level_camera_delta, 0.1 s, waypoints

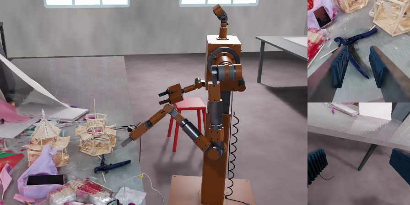R 51 840 2374, -92 38 8, -3 -28 96, 88. L -148 810 1607, -76 65 -5, 17 28 95, 29. Base. Camera 920, 0 34 94, 100 0 0

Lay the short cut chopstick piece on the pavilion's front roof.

R500500500500500500500 L471502500530446488491 B500500500
